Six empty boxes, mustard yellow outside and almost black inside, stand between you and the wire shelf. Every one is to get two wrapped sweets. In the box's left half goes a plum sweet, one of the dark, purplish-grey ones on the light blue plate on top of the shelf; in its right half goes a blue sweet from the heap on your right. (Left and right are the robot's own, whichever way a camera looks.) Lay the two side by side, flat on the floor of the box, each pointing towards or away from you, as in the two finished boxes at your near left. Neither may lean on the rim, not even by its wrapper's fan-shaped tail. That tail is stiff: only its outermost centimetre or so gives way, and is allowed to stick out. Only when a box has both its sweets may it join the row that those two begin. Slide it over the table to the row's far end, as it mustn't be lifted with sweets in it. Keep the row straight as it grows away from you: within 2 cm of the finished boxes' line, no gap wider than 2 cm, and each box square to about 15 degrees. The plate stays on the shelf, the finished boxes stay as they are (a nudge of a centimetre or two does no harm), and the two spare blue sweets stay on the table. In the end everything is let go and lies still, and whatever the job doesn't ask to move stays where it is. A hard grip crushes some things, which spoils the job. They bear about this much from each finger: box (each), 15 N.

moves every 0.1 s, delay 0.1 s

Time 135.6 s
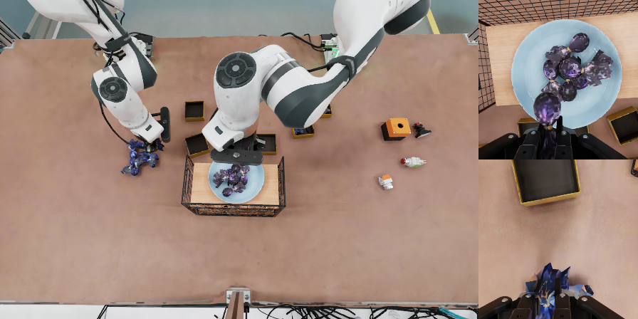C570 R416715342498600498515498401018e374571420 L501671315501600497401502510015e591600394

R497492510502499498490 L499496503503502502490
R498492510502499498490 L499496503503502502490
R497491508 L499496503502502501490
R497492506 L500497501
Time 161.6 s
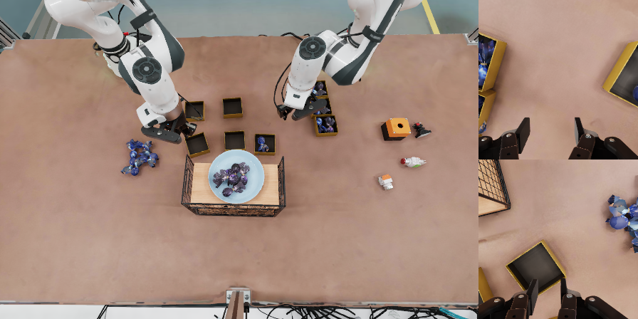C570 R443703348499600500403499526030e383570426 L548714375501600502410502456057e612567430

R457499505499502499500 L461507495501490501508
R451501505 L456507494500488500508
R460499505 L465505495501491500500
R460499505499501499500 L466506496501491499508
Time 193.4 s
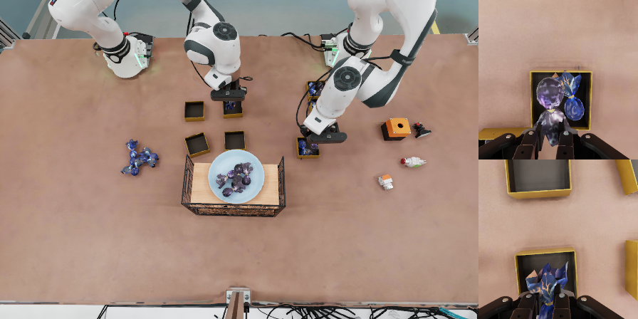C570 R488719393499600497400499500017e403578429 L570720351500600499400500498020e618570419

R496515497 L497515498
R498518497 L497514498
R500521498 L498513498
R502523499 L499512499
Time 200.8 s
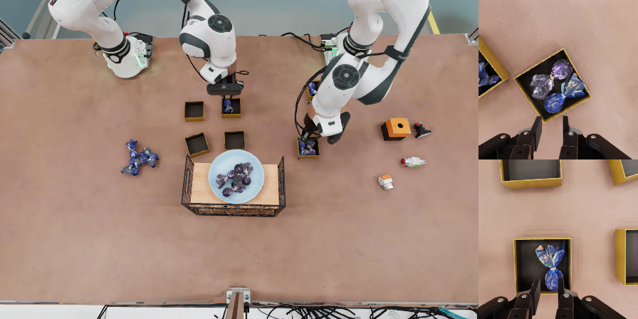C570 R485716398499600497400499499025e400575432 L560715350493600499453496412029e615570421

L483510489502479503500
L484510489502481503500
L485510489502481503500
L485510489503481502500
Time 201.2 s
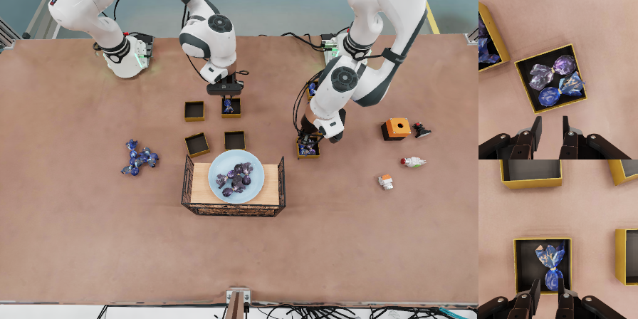C570 R485716398499600497400499499025e400575432 L557715348491600499473497404029e614571419

L484510489503480502505
L483510489503479502505
L484511490503481502505
L487511492502487501500
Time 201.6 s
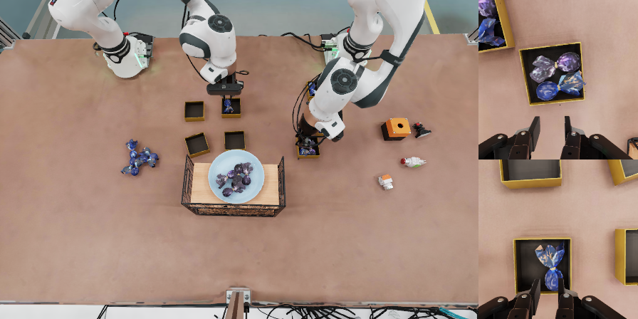C570 R485716398499600497400499499025e400575432 L555715347489599499491498400034e613571418

L489511493502492501500
L491510493501495501500
L492509493501496501500
L493509493501497500500
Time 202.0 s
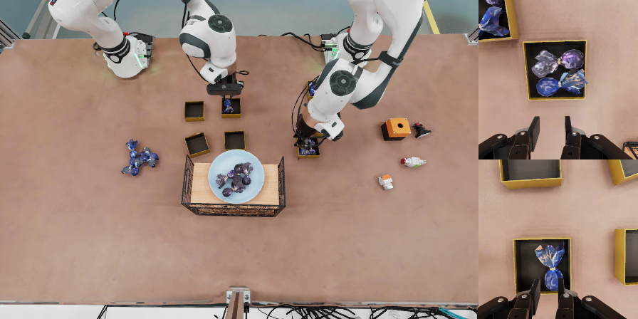C570 R485716398499600497400499499025e400575432 L554716346488599500498499400034e612572417

L493509494
L493509495
L495508496
L498505497
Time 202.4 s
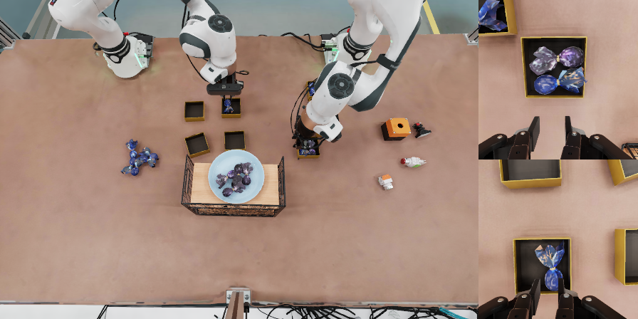C570 R485716398499600497400499499025e400575432 L552717345488599500500500400034e612573416

L500501498
L502498499
L503497500
L503497500
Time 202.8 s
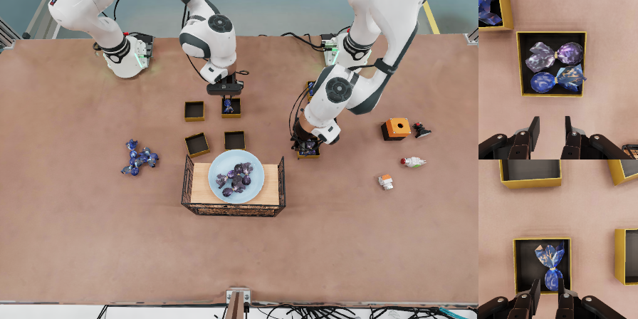C570 R485716398499600497400499499025e400575432 L551719345488599501501501400034e611574414

L503497501
L503497501
L503497501
L503497501
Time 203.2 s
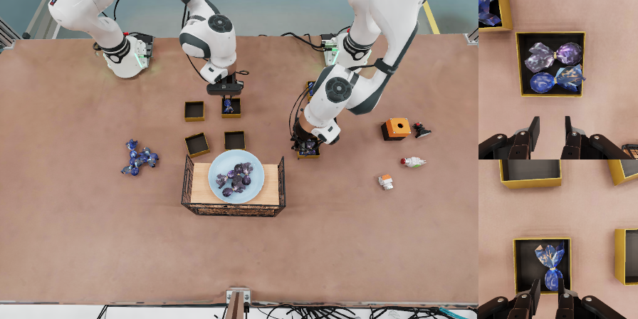C570 R485716398499600497400499499025e400575432 L551719344488599501501501400034e611574414

L503497501
L503497501
L503498502
L503499502
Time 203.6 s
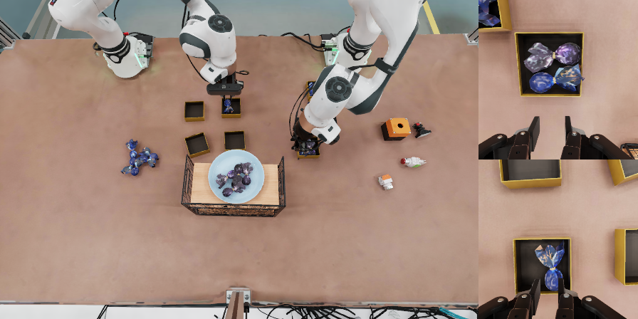C570 R485716398499600497400499499025e400575432 L551718344488599500500500400034e611574414

L503500503
L503500504
L504508505
L504514505
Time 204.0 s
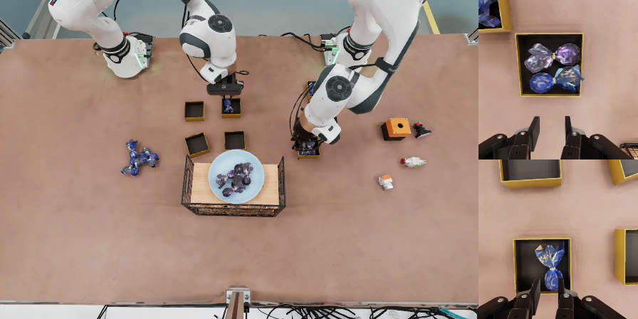C570 R485716398499600497400499499025e400575432 L551718344488599500500500400034e611574414

L503521503
L500525501
L497528499
L494530498
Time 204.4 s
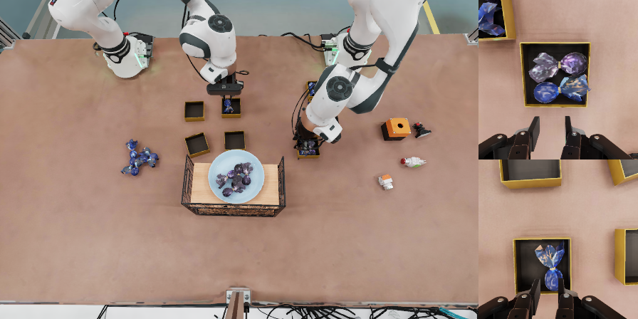C570 R485716398499600497400499499025e400575432 L554721346490599500500500400034e611574414

L492525497
L492519496
L495514495
L499510493
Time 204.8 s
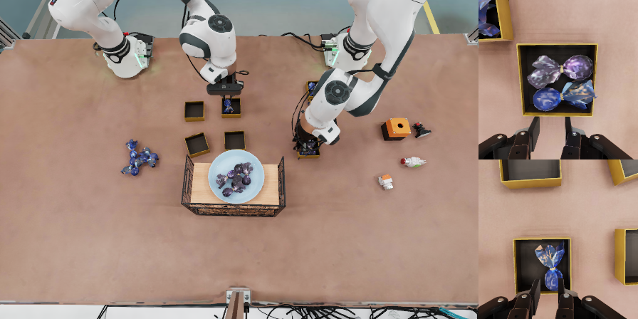C570 R485716398499600497400499499025e400575432 L555726347489599500500500400034e610576411

L505509493500498501500
L510508493500497502500
L517508494500495502500
L523507495501493502500
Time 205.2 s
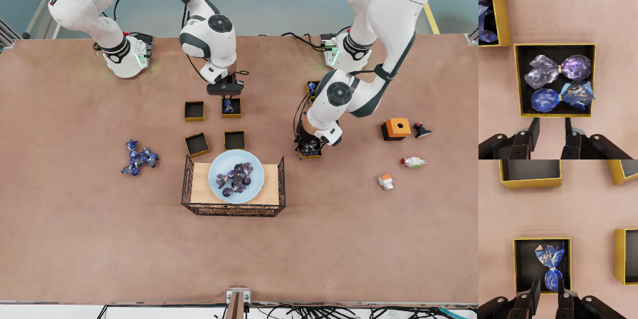C570 R485716398499600497400499499025e400575432 L557726346490599500502500400034e611576411

L528506497501492502500
L530503498501492502500
L531501502500495502500
L532499504500499502500
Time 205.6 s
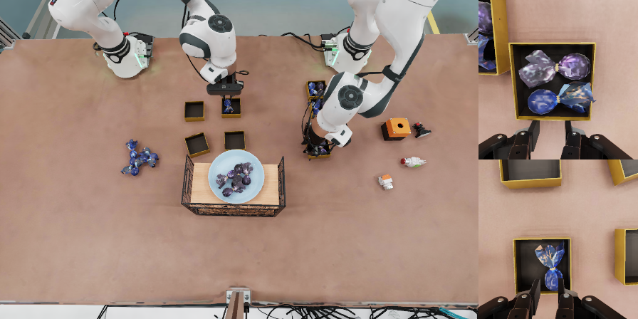C570 R485716398499600497400499499025e400575432 L566728344490600500509501400034e614576410

L529498506500503503500
L527499506499504503500
L520499505499504503500
L513500505499503503500
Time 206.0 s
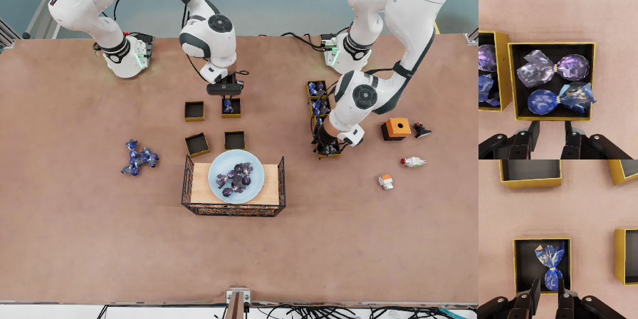C570 R485716398499600497400499499025e400575432 L576729345491600500508501400034e617574412

L504500504500502503500
L498499502500502503500
L495499501500501503500
L494499501500501503500
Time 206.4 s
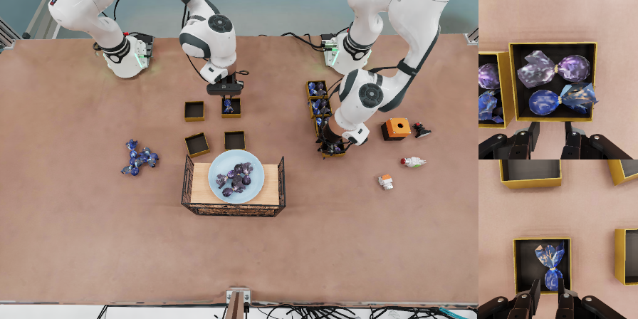C570 R485716398499600497400499499025e400575432 L580729346491600500506501400034e618574413

L495499500500501503500
L495499500500501503500
L492494500
L489489499
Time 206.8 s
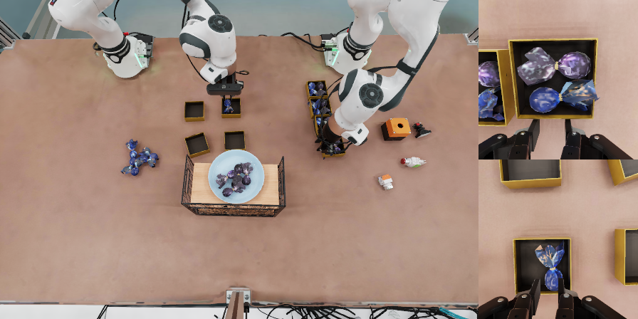C570 R485716398499600497400499499025e400575432 L579729346489599500505501400034e618574413

L490477499
L492465499
L496461501
L499460501
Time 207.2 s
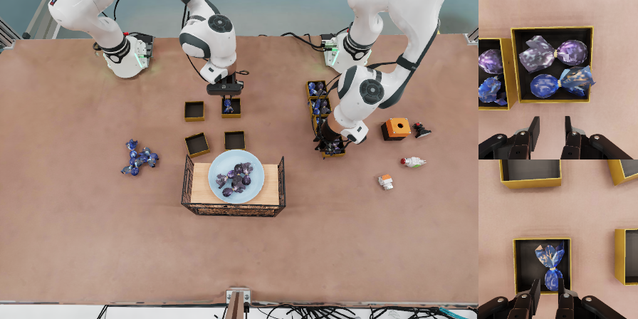C570 R485716398499600497400499499025e400575432 L576723346488599499505500400034e618572416

L501471502
L501484502
L501495503
L500501503
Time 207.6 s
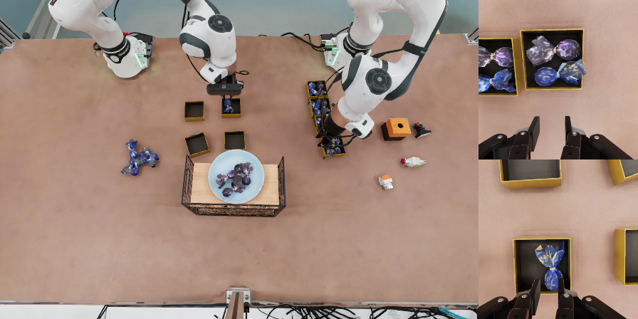C570 R485716398499600497400499499025e400575432 L575714345488599498505499400034e618568424

L500502503
L499501502
hold
hold
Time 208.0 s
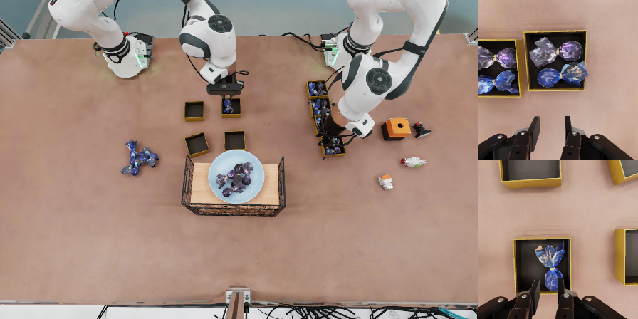C570 R485716398499600497400499499025e400575432 L576715346489599499505500400034e618568425

L498500498
L498500498
L498500497
L498500497
L499500497
L499500498
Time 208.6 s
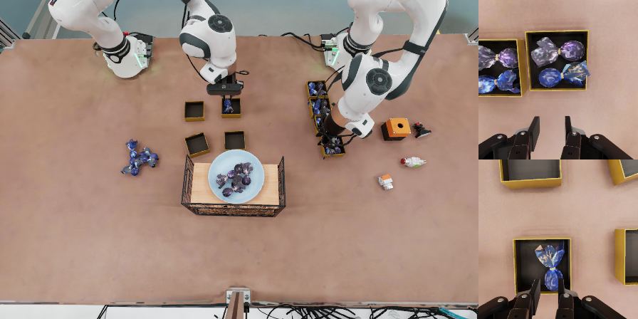C570 R485716398499600497400499499025e400575432 L576715347488599500505501400034e618568425

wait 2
L499502500
L500502500
R492497495 L490502505500502500500
R483494490 L481501510499504500500
R472490483501499500500 L469500517499507499507
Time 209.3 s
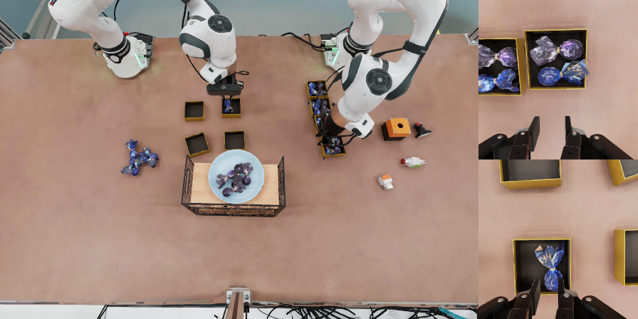C570 R485716397499600497400499499025e399575432 L575714347488599500504501400034e618568425

R462486480 L461500522498509498506
R458483481501499499500 L460500524498509498506
R455482482 L460500525498509497505
R454483483500499499500 L462500524497509497500
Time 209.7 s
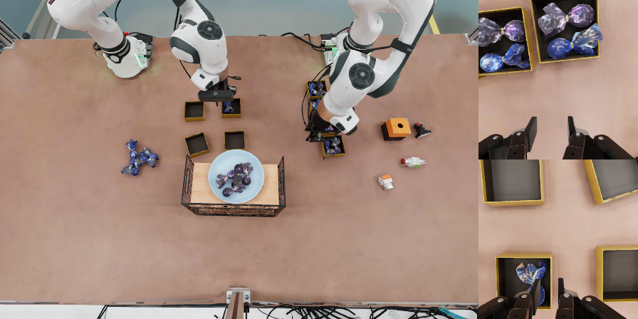C570 R476714389499600498400499497025e395573432 L563714353488599501495501400040e615568425

R454484483 L462500524497510496500
R466487490 L474500516497507497500
R466488489501499499500 L473500515497507497500
R465489488 L471500515497508497500
